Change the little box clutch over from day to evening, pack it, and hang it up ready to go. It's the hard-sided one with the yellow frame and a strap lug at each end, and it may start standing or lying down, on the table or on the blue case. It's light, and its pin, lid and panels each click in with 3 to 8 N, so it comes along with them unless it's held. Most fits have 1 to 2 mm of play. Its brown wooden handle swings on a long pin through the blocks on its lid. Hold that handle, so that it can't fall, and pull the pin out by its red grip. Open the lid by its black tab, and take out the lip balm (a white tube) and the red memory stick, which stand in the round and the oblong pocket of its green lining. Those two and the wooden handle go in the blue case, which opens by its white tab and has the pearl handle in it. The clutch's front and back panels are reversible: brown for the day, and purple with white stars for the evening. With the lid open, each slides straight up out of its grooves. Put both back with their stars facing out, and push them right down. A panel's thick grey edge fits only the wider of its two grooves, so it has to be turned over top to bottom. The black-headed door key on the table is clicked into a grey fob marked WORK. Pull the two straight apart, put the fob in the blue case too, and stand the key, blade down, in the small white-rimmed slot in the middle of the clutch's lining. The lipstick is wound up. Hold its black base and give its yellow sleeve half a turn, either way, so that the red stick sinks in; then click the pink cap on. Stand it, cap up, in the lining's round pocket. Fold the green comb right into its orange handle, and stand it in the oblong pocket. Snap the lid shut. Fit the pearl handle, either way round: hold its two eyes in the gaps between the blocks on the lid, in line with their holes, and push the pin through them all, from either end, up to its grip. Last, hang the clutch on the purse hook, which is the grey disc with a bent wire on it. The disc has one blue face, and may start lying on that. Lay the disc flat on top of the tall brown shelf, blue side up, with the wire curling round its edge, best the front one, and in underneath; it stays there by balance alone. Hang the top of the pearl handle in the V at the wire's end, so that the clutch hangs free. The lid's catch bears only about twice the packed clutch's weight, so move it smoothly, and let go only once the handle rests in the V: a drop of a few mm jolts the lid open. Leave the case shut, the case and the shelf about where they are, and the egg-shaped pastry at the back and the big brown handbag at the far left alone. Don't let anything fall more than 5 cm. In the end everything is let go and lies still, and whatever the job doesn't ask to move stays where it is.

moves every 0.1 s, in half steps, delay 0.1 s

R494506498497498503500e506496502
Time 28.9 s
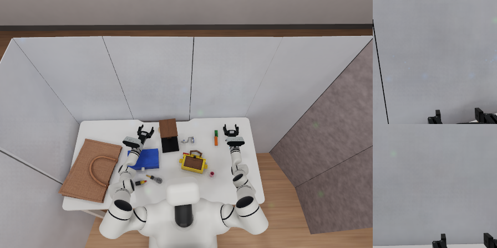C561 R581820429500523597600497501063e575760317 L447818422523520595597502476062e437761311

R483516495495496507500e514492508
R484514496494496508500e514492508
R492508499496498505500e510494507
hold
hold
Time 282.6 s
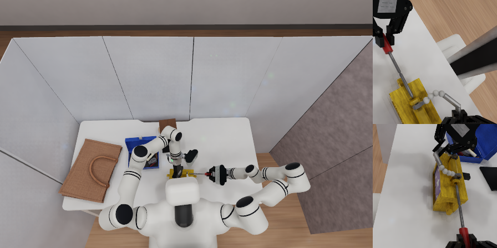C561 R541824347444580522501474597014e617716317 L499818336508590458455465418008e458725336

hold
R500502500 L501508498
R498502499 L501514498
L500516500502500501493
L500516500
R491500501 L501508498
R485500500
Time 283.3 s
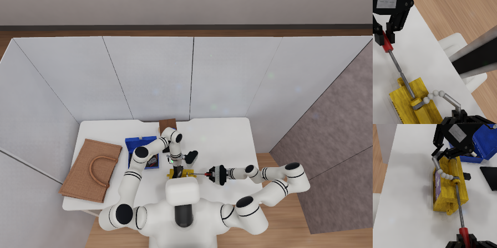C561 R541824347444580522501474597014e617716317 L499821335507591458454466418008e459726336

R478498500
R478498500
R478498501
R477498499
R472498499
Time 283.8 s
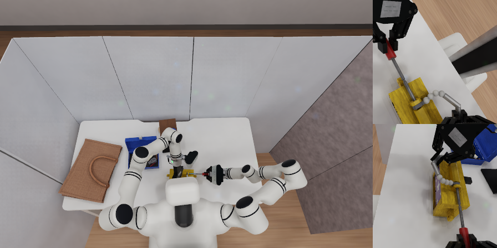C561 R536825347444580522501474597013e614716320 L499821335507591458454466418008e459727336

R470498500
R469498502
R470498500
R471498501
R474498500
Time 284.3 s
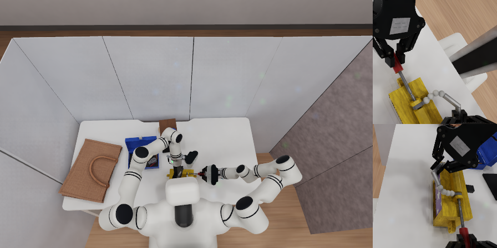C561 R530825348444580522501474597013e610717325 L499821335507591458454466418008e459727336

R476498501
R474498500
R471498501
R468496499
R464496498 L505500498
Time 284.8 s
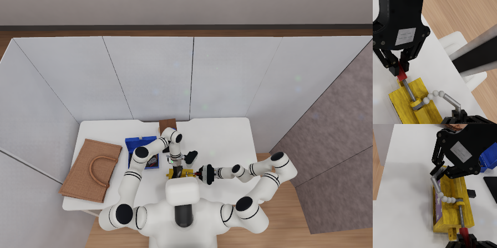C561 R525825348445580523502474596013e606717329 L498821336506591459455465418008e459726336

R465496496 L508500497
R472496495 L512498497
R473496493 L517498496501500494492
R471496492 L519498495501500494492
R472496490 L521496496499500493492
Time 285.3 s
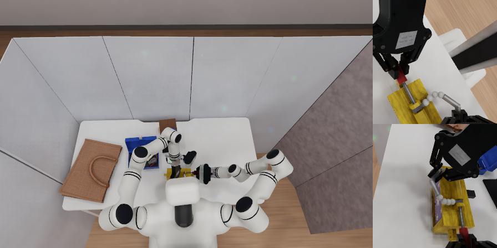C561 R522825349446581524502473596013e602717331 L496821336505591459455465418009e458726336

R500500500500500500490 L500500500500500500492
R500500500 L500500500
hold
L496500500
L496500500
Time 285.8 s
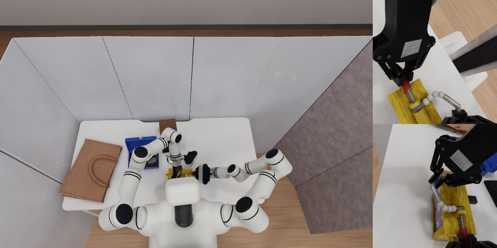C561 R521824349446581523502473596013e601717332 L498821336506591459455466417009e458726336

L495500502
R501498503499498502490 L495500502500502500492
R501496503499494502490 L494500504500504500492
R501496503 L495500502
hold
hold
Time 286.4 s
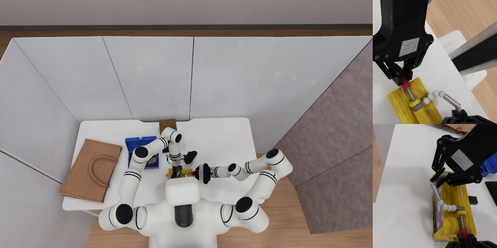C561 R521824348445581522500474597013e602717332 L497821336506591459454466418008e458726336

hold
hold
hold
R495498502
R490498502
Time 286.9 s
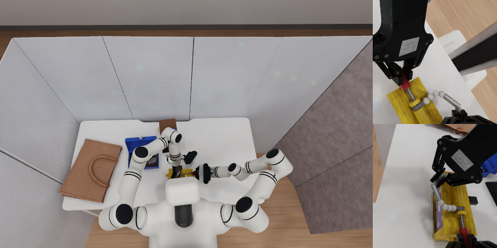C561 R521824348445580521500474597013e602717332 L497821336506591459454466418008e458726336

R487500501
R485500500
R483500499
R483498499
R481498498
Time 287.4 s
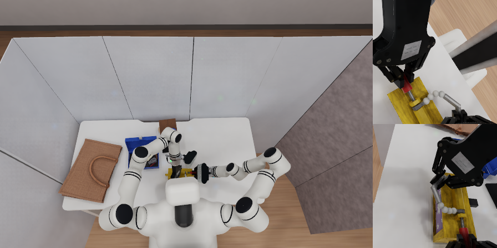C561 R519824349445581522500474596013e599717333 L496821337505591459454466418008e458726336

R479498498 L503500499
R479498498
R479498498
R488500497
R494500498
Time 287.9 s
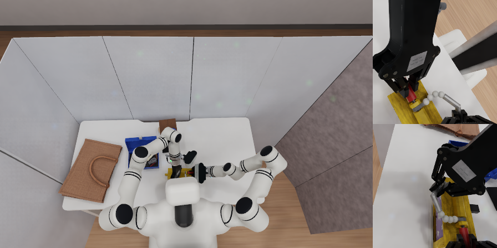C561 R515824349445580522500474596013e596717335 L496821337505591459454466418008e458726336

R496500498
R497500497
R497500497
R496500498
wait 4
R498500499
R494500498
R496500498
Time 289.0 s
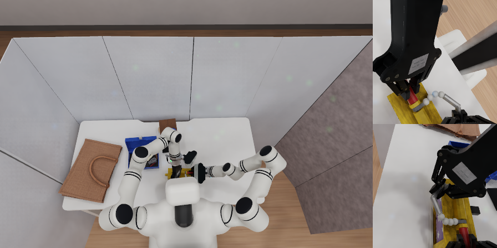C561 R515824349445580522500474596013e596717335 L497821336505591459454466418008e458726336

hold
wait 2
R498500499500500500514
R498500499500500500512
R498500499500500500509
R503502497
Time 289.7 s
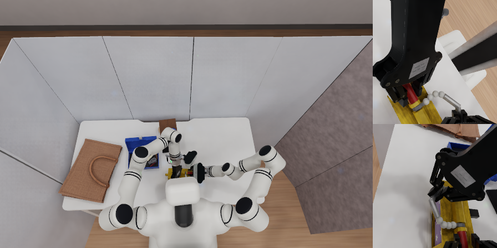C561 R514824349444580522500473596023e595717336 L497821336506591459454466418008e458726336

R503502497
hold
hold
R521474492504500502500
R538446483508498501500
R530464487523496503500
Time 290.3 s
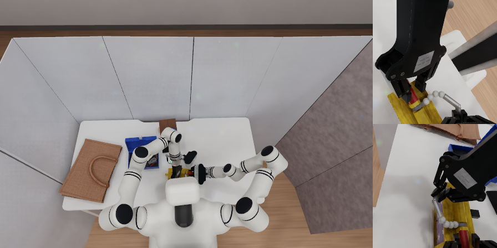C561 R515820347444579522499472596024e598717333 L497821336506591459454466418008e458726336

R509492495534494506500
R501510483534494508500
R492510477533494510500
R494510478533494510500
R495512481534494508500
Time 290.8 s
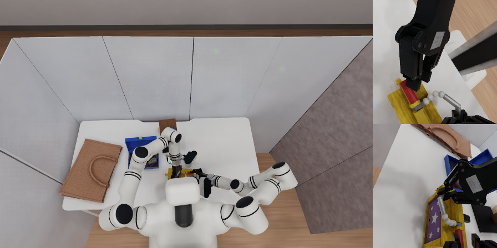C561 R516817345437566541494443582024e610729319 L497821336506591459454466418008e458726336

R497514481534496506500
R494512482535494509500
R494512482534494508500
R497514481535492504500
R495508487520496504500
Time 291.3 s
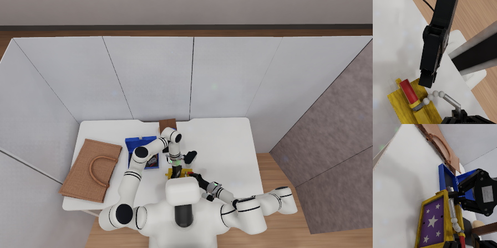C561 R515819341429545555495419559024e613745300 L497821336506591459454466418008e458726336

R495506491521496502500
R494502493528494505500
R495508491523494503500
R492504492524494504500
R491502490530494506500
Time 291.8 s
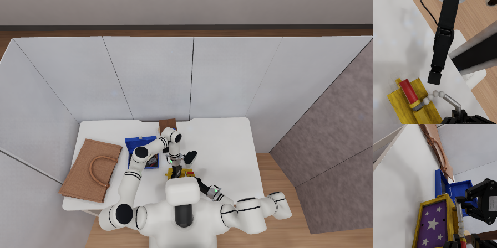C561 R514820339425530559495409541024e609752296 L497821336505591459454466418008e458726336

R493506491524496504500
R494502498510498502500
hold
hold
hold
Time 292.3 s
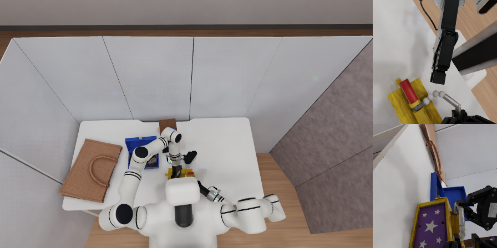C561 R513820338423521560497404529024e604757294 L497821336505591459454466418008e458726336

R490502504499512497500
R481502509498522495500
R480500500493518501500
R487502501495508502500
R490506509
R487504510
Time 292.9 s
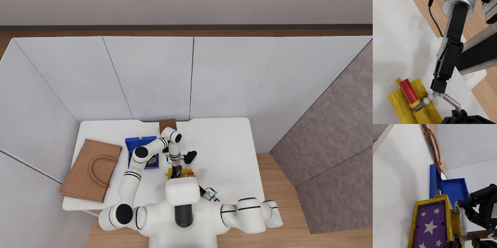C561 R510820340430523568498405530024e602760289 L497821336505591459454466418008e458726336

R487504510
R489504511
R489506511
R492506508
R497502503
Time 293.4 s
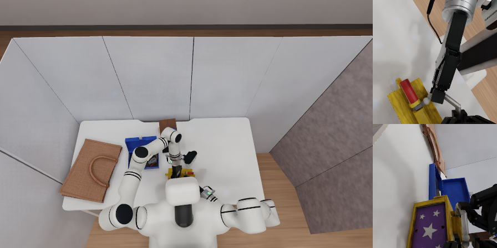C561 R507821342430523568498405530024e600761290 L497821336505591459454466418008e458726336

hold
R501502503498502499477
R501502503498502499477
R500500500498500499488
R500500500500500500491
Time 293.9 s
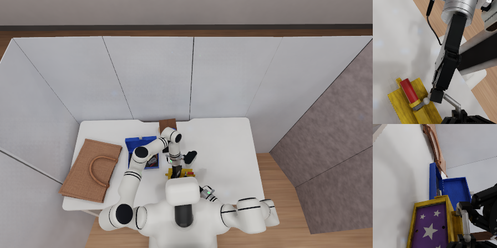C561 R507821342431524568498405531011e600762290 L497821336505591459454466418008e458726336

R500500500500500500491
R500500500500500500491
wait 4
L501500498500500500515
L501500498500500500515
L500500500498500499511
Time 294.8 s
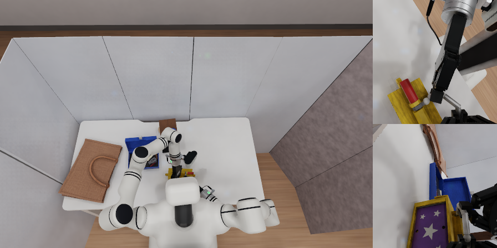C561 R507822342431524568498405531011e600761290 L497821336505591459453466418015e458726336

hold
hold
hold
hold
L492474514503494497500
L484450528505488493500
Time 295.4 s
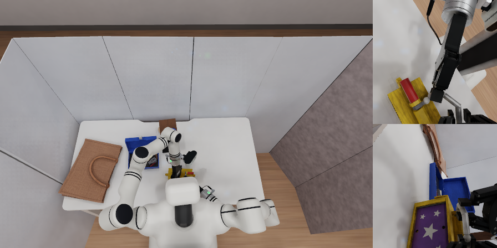C561 R507822342431524568498405531011e600761290 L497820336506591458454466418021e457726336

L484464528504492495500
R499496502485500500491 L475486524508482492500
R500492504470500500491 L466492518510470487500
R503490503462500501491 L450490526511466485500
R503490503461500501491 L451490527511466485500
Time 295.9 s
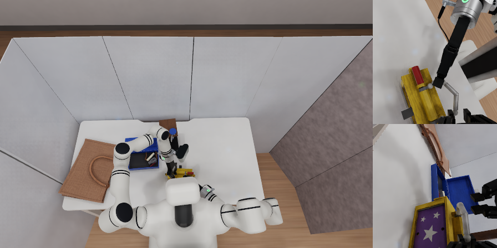C561 R506821343431533564498410544011e604758292 L491814342520592466467474409021e438720336

R503490503461500499491 L453490528513466486500
R503490503461500501491 L452492525513466486500
R502492505462502501491 L452492525511464485500
R501490507463500500491 L450492525511464485500
R501490509463500500491 L450492525513466486500
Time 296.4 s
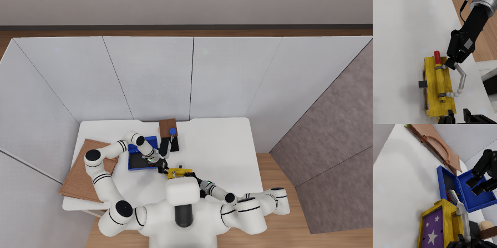C561 R506819344432553550500432573011e610748302 L481811348541590485493487401021e412718326

R502490512465498500491 L450494525513466486500
R502490512465498500491 L450498525511464485500
R501490513466498499491 L451504523511464485500
R500490515466498499491 L452510521511464485478
R499492517465498500491 L452512521510464487478
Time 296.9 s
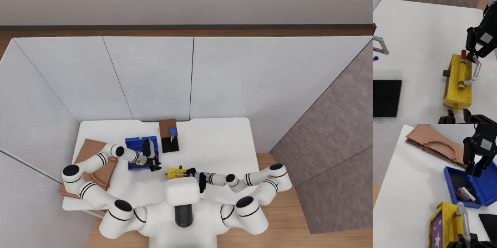C561 R506817345431567529501461592011e607731322 L471810354554584510523497403016e396719309

R501492518465498500491 L450514520510464487489
R501492518466500499491 L452512521511466485500
R499490517468500499491 L450514520509464484500
R499490517470498500491 L452516521509462484500
R497482516482500501491 L452518521511464485500
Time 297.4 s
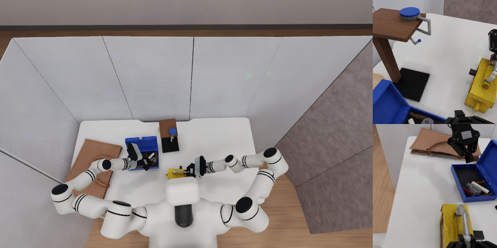C561 R507817347432573505502494600011e599717334 L460812361558573535551501414000e390725291

R493474517 L452516521511464485500
R488470519497504501491 L451516518509462484500
R484468528499506502491 L451516518509464484500
R479466534501506503491 L470514509504478491500
R479470539499508502491 L489510500499492497500
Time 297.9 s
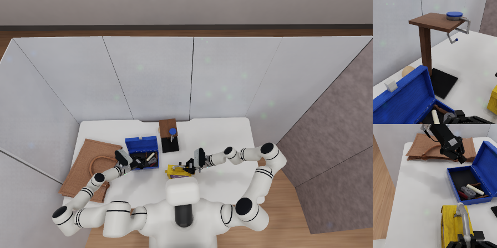C561 R505811352431573503505500600011e594712337 L450814366553562558573501432000e391737274

R478476547501510503491 L498504499
R475482553502512501491
R470488555501514503491
R468490556501512503491
R472492551499512502491
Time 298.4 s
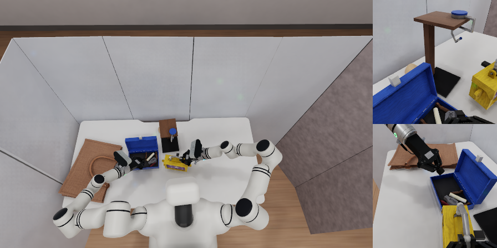C561 R500807365431572511516500599011e590709339 L449815366553561559575500433000e392738273

R473492543501508503491
R478494532501506503491
R484494517
R487494514499504502491
R488494519
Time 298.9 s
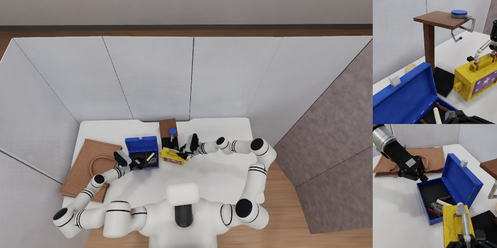C561 R496806373432571516522500598011e585710341 L449815366553561559574500433000e392738273

R488496519500504500491
R487494516
R489494515501504503491
R491494516
R489496515499504502491
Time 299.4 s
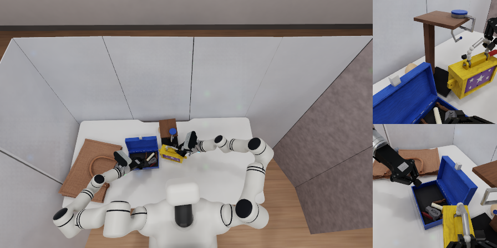C561 R494806377432571518525499597011e582710342 L449815366553562559574500433000e392738273

R493498512
R493496506
R496496500
R496496500
R497496501
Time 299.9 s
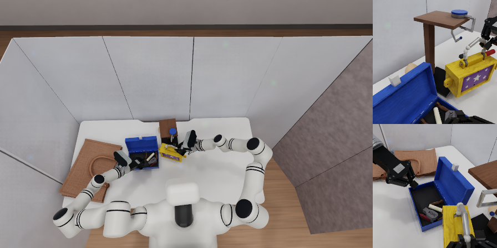C561 R493806379432571519526500597011e581710342 L449815366553562559575500433000e392738273

R497496501
R497496501
R496496500
hold
hold
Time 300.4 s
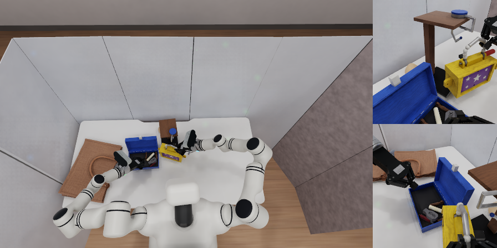C561 R493805379432571519526500596011e581710342 L449815366553562559574500433000e392738273

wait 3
R502500512
R503500523
R507502534503498499491
R506502533
R505502535
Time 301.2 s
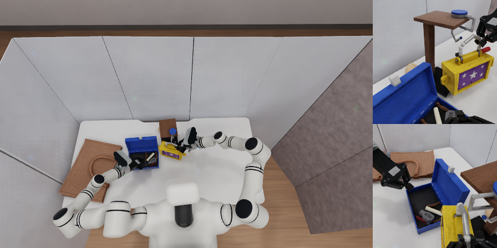C561 R493805383431570518526500597011e579711342 L449815366553562559574500433000e392738273

R505502535
R507504534
R507504534
R506504533
R504502532
